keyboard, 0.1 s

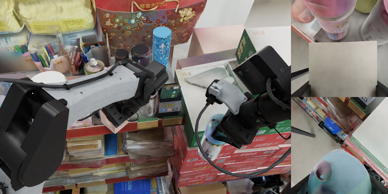R 185 474 275, -33 91 26, 62 0 78, 59. L -89 582 391, -39 86 32, 67 3 74, 60. Camera 670, 0 79 61, 100 0 0

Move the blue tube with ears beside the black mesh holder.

R> x11 L> x11
